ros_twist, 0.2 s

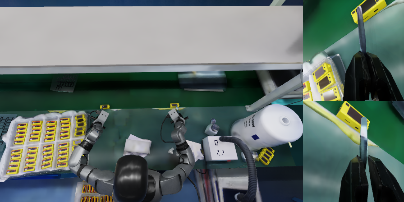R 387 -248 59, 74 -14 -66, 34 -77 54, 8. L 371 276 57, 71 21 -67, -29 -78 -55, 4. Camera 50 -46 1017, 41 -2 -91, -1 -100 2

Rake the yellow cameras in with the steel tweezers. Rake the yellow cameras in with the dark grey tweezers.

right_twist: {linear: {x: -0.067, y: 0.000, z: -0.041}, angular: {x: 0.58, y: -0.16, z: -0.38}}
right_gripper: {position: 0.000}
left_twist: {linear: {x: -0.072, y: -0.024, z: -0.038}, angular: {x: -0.55, y: -0.20, z: 0.36}}
left_gripper: {position: 0.000}
